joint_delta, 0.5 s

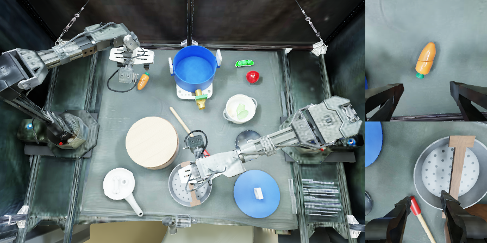R joints 19 21 -5 0 77 95, -160 -57 98, 2 -7 -100, -27 96 -7, 45. L joints 42 2 16 1 71 133, 244 199 132, 1 0 -100, 6 100 0, 58. Camera -211 12 924, 29 1 -96, 2 -100 0

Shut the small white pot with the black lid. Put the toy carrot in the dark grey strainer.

R472381650497440480501 L537552459497493638499
